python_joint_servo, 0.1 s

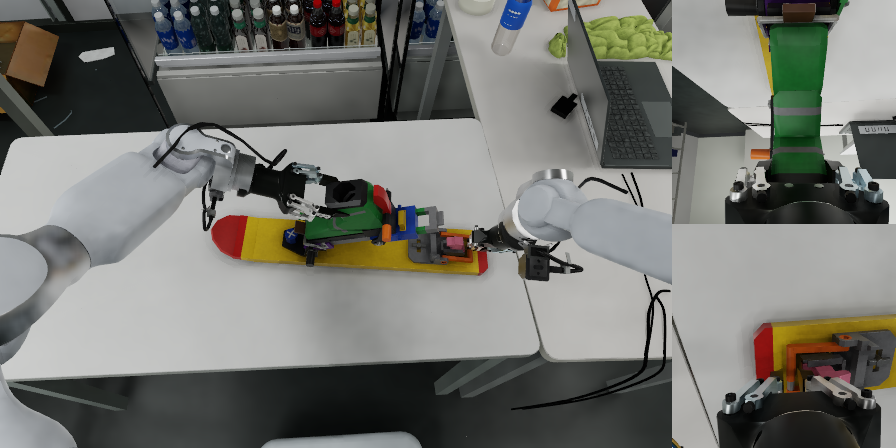R joints 49 49 -117 86 -27 25 -22, 560 -260 30, 27 15 -95, 8 98 18, 16. L joints -33 -61 99 -57 86 19 -66, 584 9 196, -8 -94 -34, 100 -9 2, 54. Camera 168 37 896, 47 -1 -88, -3 -100 0
right.servo_j([0.851, 0.857, -2.043, 1.495, -0.470, 0.439, -0.390])
right.gripper.move(0.016)
left.servo_j([-0.582, -1.068, 1.725, -1.002, 1.495, 0.340, -1.158])
left.gripper.move(0.054)

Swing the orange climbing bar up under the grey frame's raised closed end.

left.servo_j([-0.583, -1.067, 1.726, -0.998, 1.496, 0.339, -1.163])
left.gripper.move(0.039)
